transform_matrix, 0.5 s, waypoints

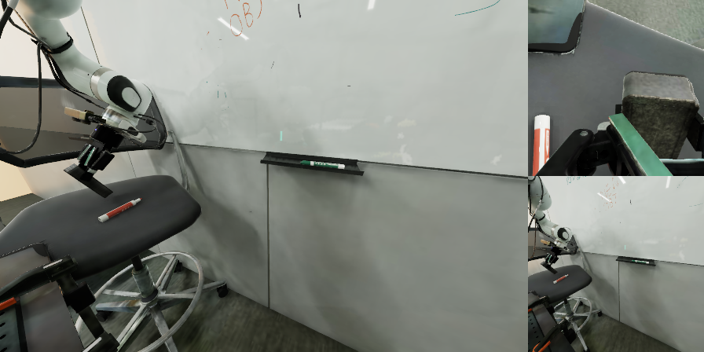R 311 430 116, -67 0 -74, -12 99 11, 52. Camera 249 -316 302, 75 55 -38, 59 -81 -2
matrix: -0.735 -0.121 -0.668 0.311 -0.162 0.987 -0.001 0.430 0.659 0.107 -0.745 0.116; gripper: 0.052

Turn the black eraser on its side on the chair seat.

matrix: -0.469 0.187 -0.863 0.330 -0.016 0.975 0.220 0.426 0.883 0.117 -0.454 0.109; gripper: 0.012
